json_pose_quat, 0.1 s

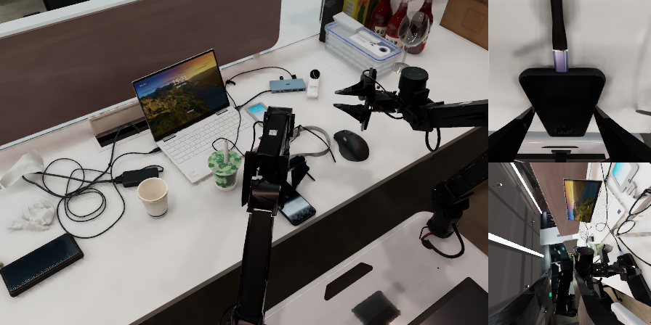R 347 -214 237, 70 72 -7, -20 10 -98, 34. L 312 -21 14, -20 0 -98, 3 -100 -1, 87. Camera -248 477 929, 57 -38 -73, -55 -83 0
{"right": {"position": [0.347, -0.214, 0.237], "rotation": [0.657, -0.644, 0.345, -0.188], "gripper": 0.034}, "left": {"position": [0.312, -0.021, 0.014], "rotation": [0.004, -0.995, -0.017, 0.102], "gripper": 0.087}}

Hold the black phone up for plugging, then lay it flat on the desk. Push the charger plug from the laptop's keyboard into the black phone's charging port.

{"right": {"rotation": [0.656, -0.643, 0.346, -0.189]}, "left": {"position": [0.313, -0.022, 0.016], "rotation": [-0.001, -0.996, -0.015, 0.090], "gripper": 0.088}}
